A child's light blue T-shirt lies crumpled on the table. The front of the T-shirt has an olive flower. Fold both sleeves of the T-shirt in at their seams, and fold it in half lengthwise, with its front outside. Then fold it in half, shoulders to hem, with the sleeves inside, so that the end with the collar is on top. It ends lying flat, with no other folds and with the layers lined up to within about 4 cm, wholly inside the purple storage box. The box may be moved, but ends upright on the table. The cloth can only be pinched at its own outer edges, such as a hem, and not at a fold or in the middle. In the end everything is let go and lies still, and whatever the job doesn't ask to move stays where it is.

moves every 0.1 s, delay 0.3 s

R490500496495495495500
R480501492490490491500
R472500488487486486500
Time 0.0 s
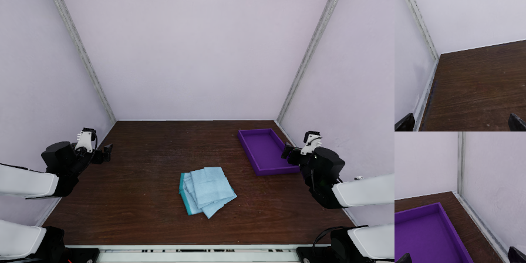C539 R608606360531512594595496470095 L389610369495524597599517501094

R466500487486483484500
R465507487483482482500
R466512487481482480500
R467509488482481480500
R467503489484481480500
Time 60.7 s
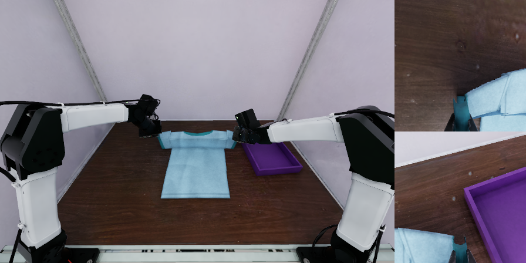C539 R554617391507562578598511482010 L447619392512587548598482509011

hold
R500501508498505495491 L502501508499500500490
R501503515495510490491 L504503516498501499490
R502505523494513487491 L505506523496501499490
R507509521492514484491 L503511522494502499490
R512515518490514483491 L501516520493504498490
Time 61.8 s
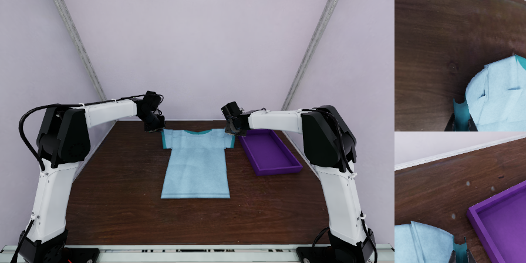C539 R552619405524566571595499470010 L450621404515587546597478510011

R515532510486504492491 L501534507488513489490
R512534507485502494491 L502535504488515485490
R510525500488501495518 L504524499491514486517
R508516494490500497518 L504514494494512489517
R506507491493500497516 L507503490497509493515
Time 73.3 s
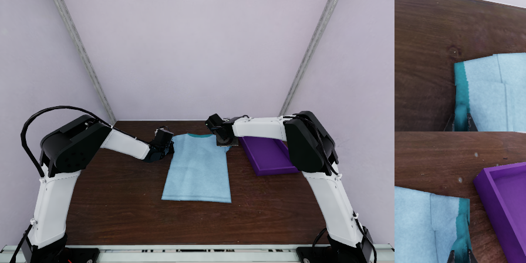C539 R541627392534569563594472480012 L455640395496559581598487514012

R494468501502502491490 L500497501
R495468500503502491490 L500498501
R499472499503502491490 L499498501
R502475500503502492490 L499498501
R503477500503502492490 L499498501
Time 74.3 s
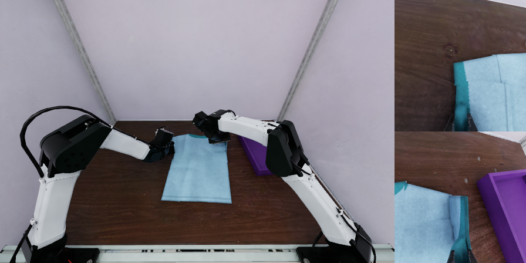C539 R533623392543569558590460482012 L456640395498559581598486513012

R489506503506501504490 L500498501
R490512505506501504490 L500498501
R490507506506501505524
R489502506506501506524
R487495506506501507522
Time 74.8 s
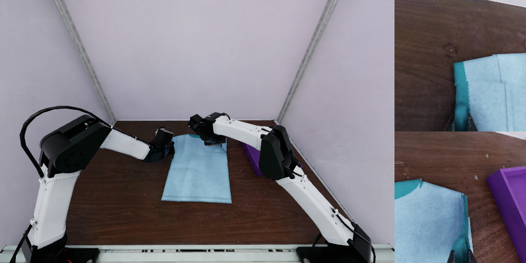C539 R528627391542569559591462480012 L456640395498559581598486513012

R485492506506501508500
R489482506506500508500 L500498501
R492473507506500508500
R496466507506500507500
R498462507506501506500
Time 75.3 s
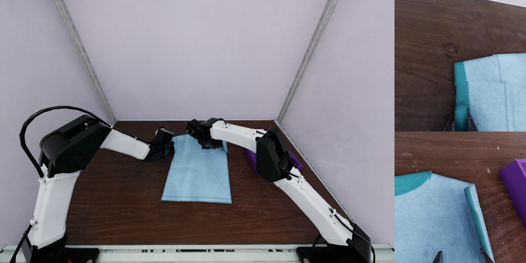C539 R525633391539570560592466479035 L456640395498559581598486513012

R499459507506501506500
R500456507507501506500
R502458506506501505500
R504457505506501505500
R504456505506501505500
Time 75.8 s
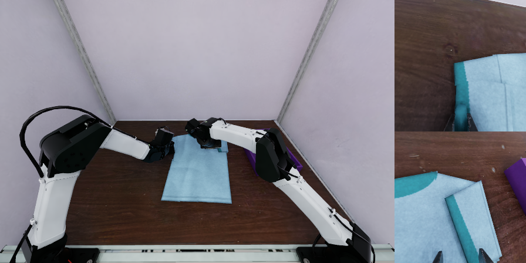C539 R523632392537571560593469479035 L456640395498559581598486513012

R503456506506501505500
R503455506506501505500
R503455506507501505500
R503456507507501505500
R503457507507501505500
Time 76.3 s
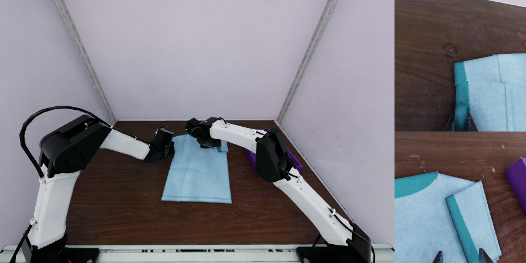C539 R523632391537571560593469479035 L456640395498559581598486513012

R503457507507501505500
R503459506507501505500
R502465505506500504500
R502477503504500502500
R502494502
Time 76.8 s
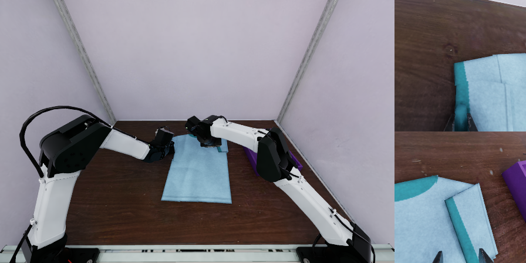C539 R523629391536571560593471479035 L456640395498559581598486513012

R503508501
R503513501498500497500
R503513501499500497500
R503512501
R502511501
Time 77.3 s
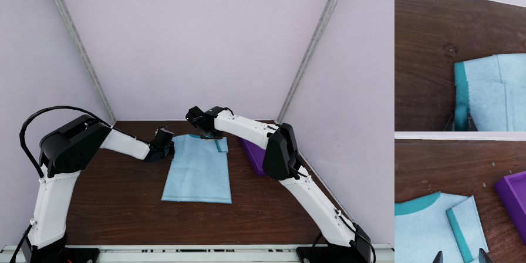C539 R522617392532569565595478478035 L456640395498559581598486513012

R501505502
R500502503
R500502503
R500502502
R500502501
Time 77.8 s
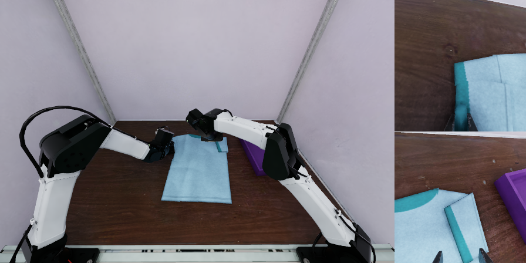C539 R523620392533569564595476478035 L456640395498559581598486513012

hold
R499496501
R499497500
R499497500
R499497500
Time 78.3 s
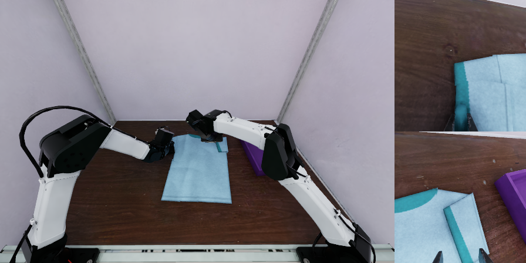C539 R523621392534569564594475478035 L456640395498559581598486513012

R505495499499499503500 L503495500499500508490
R511494498499498506500 L506491500498500516490
R518493496498496508500 L509486500497499524490
R519484495498495511500 L511482500497499528490
R514472497501493516500 L513478498497499529490
R511471497502491519500 L511479495495498531490
R504480496501492515500 L504492494494498525490
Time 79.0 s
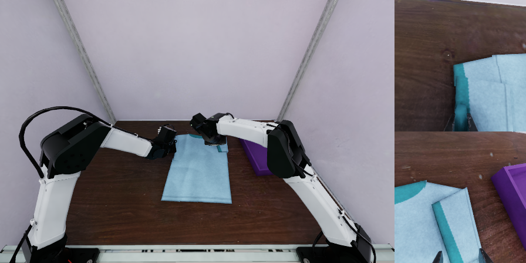C539 R529625391535571561594472479035 L458635396492559580599496512012

R505484496501491516500 L502499493493498523490
R508486496501489516500 L499505491492497522490
R518489489500487517500 L501504494493497522490
R523481491503486519500 L506500495495497520490
R522473494507485520500 L506502494496498520490
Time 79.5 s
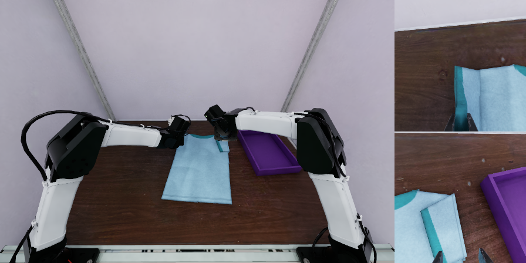C539 R538619390523573564597484483035 L465622396481556581598517511012

R519473495510483520500 L504504494496498520490
R505479497508485516500 L504507495495497520490
R492485499506487512500 L504507495496497519490
R482489501504489509500 L506508496496497517490
R483495497502491507500 L505510493496498517490
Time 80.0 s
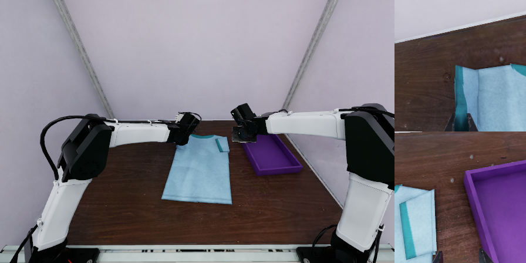C539 R554616386507574567600498491035 L470617395473555579594531511012

R485497494501493506500 L506511494497498516490
R487498493500494506500 L506512494497498515490
R490497494500495505500 L506514495498498515490
R491494497501497504500 L506515495498497514490
R494494498501498503500 L505518495498497514490
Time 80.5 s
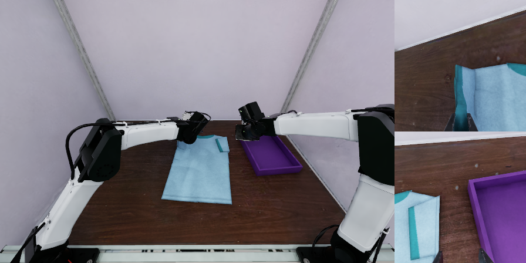C539 R554614387499572570600504498035 L475615395467553578590542510012

R496497499 L505519495498497514490
R498501498 L504524494498497513490
R499503498 L504527494499497513490
R500503499 L503534494499497511490
R501502499 L503539494500498510490
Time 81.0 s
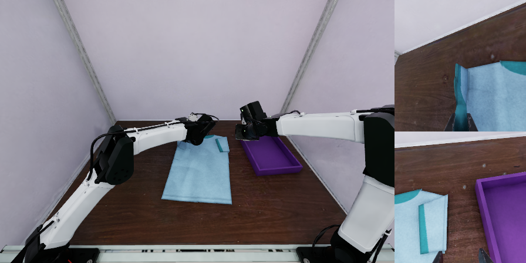C539 R552612387493571570600508501035 L480617395463551577586550509012

R502502500 L504532494501498504526
R502502500 L507523495502498499526
R502502500 L510518496503497494522
R501502500 L513518496502497492500
R502502500 L508504496502498492500
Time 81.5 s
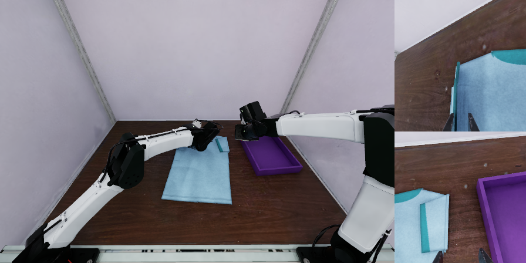C539 R551612386493571570600508502035 L483625395460551576584554508025

R501502500 L504489496501499493500
R501502500 L499482496500499495500
R490502498500499500500 L490469491499500497500
R478502497500498501500 L481461486497501498500
R473502497 L477464485496501500500
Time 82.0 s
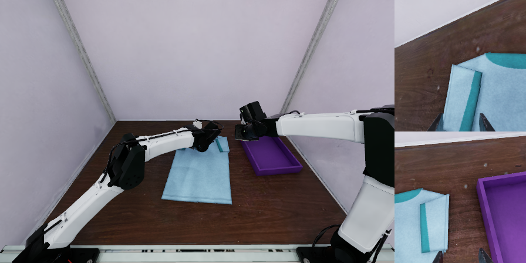C539 R551612386493571570600508502035 L485625394463552577588547510036

R465502499500498502500 L478467487491505501500
R462501502500499503500 L480477489485509503500
R458500503500500503500 L476489487478513506500
R456500502500500504500 L473493487475515507500
R455501501500500504500 L473494485474517507500
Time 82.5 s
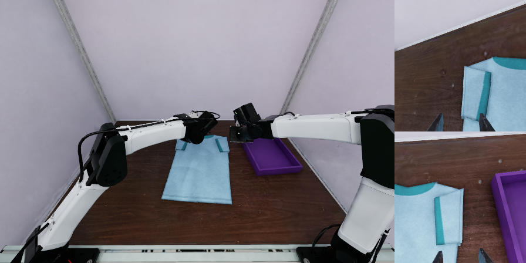C539 R544613384489571569599509506035 L482612390468556577590543507036

R457503501500501504500 L475494483474519506500
R458503501500501503500 L476496480473521505500
R457503501500502503500 L476498479473521504500
R457503501500502504500 L475500478474522502500
R457503500500502504500 L474501478474522501500
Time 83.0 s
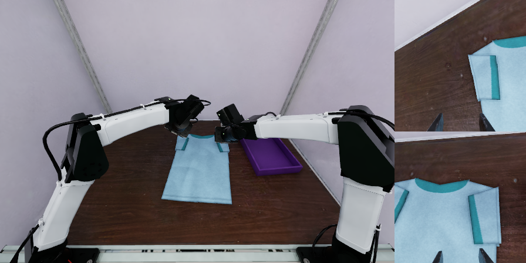C539 R524613383481570569598515512035 L474603387480573565588542479036

R458505500499503504500 L474500478476523498500
R458505500499503503500 L474500477476524496500
R458506500499503503500 L474500476478524493500
R458508499499503503500 L474500475479525491500
R460511499499504503500 L474501474481525489500
